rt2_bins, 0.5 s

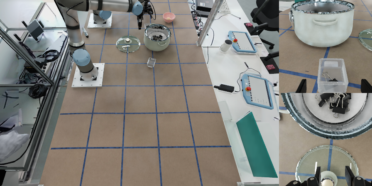R 429 5 193, 0 0 -100, 10 -100 0, 44. L 509 291 73, 19 -87 -45, -98 -21 0, 88. Camera 429 -1113 1015, 0 48 -88, 100 0 0

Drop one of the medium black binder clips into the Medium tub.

0 128 128 128 128 128 128 129 128 130 125 128 128 128 2
